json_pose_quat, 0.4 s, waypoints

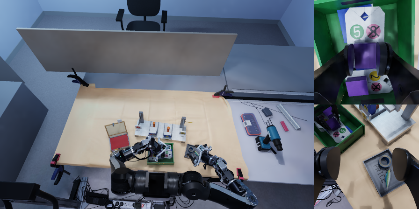R 245 -214 166, 57 63 -52, 74 -67 0, 75. L 258 -32 51, -3 -49 -87, -100 6 1, 31. Camera -143 1 1255, 55 2 -83, 5 -100 1
{"right": {"position": [0.245, -0.214, 0.166], "rotation": [0.198, -0.798, -0.354, -0.446], "gripper": 0.075}, "left": {"position": [0.258, -0.032, 0.051], "rotation": [0.188, 0.664, -0.703, 0.173], "gripper": 0.031}}

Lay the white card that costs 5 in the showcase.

{"right": {"rotation": [0.198, -0.798, -0.355, -0.446], "gripper": 0.076}, "left": {"position": [0.281, 0.006, 0.100], "rotation": [0.167, 0.740, -0.622, 0.191], "gripper": 0.020}}
